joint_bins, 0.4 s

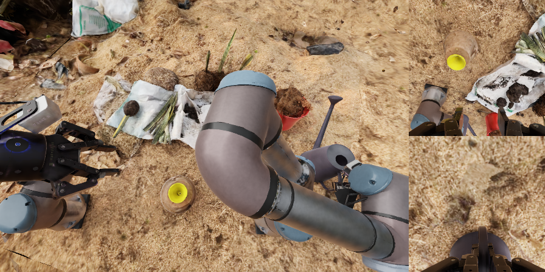R joints -18 -129 148 -105 -78 -106, 120 -675 120, 22 -1 -98, 3 100 0, 14. L joints -12 -125 113 -107 -74 -25, 128 49 441, 17 -53 -83, 95 31 0, 48. Camera 46 -163 788, 38 2 -93, 2 -100 -1

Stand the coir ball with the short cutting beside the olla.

125 123 118 143 128 125 132 128 128 128 128 128 128 139
